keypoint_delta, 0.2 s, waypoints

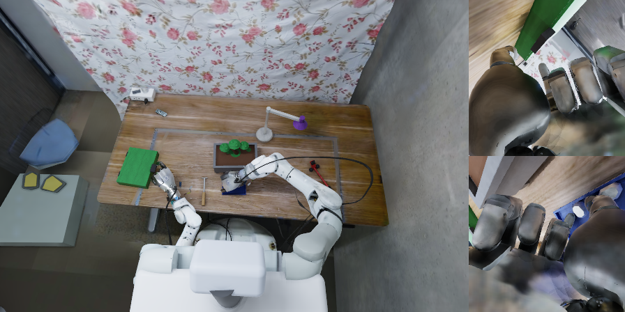R -36 1376 526, -1 99 11, 99 -1 15, 24, tips 32 -142 244, 31 -174 243, 29 -143 144, 51 -139 138, 63 -149 117. L -402 1339 606, -56 64 53, -47 -77 44, 44, tips -46 144 231, -45 197 230, -14 157 133, 6 159 130, 24 168 117. Camera 1392, -1 89 46, 100 1 0

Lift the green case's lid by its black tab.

R500505499510500501491500498t501497498i501502499 L500500500497497502502504498t500500500
